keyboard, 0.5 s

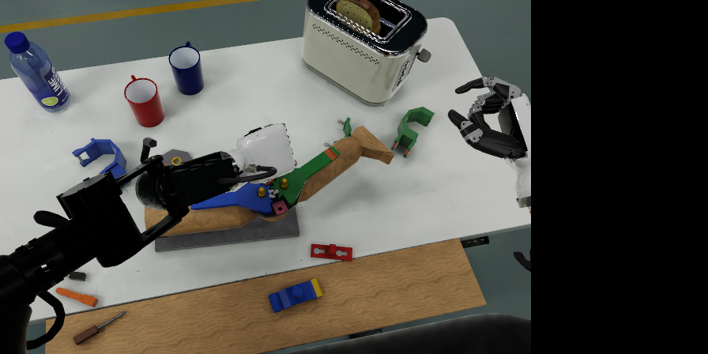R 256 489 369, -87 -45 22, 39 -32 86, 26, tips -58 125 175, -65 175 194, -64 126 142, -82 132 131, -102 138 120. L 1 697 384, -5 97 25, 93 -5 36, 11, tips 20 129 182, 22 178 192, 28 136 142, 50 141 136, 71 145 129. Camera 867, 0 89 46, 100 0 0

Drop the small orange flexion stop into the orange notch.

R> z5 L> f11 j1 x11
